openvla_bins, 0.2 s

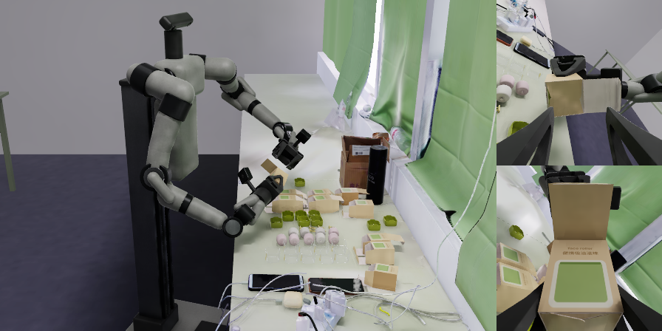R 94 55 1851, 48 -45 75, 53 -53 -66, 47. L 123 -15 1926, -27 33 -90, -76 -65 -1, 45. Base. Camera 844, 0 -94 -34

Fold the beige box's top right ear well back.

128 128 128 128 128 128 4 129 135 122 113 119 125 128 128 128 128
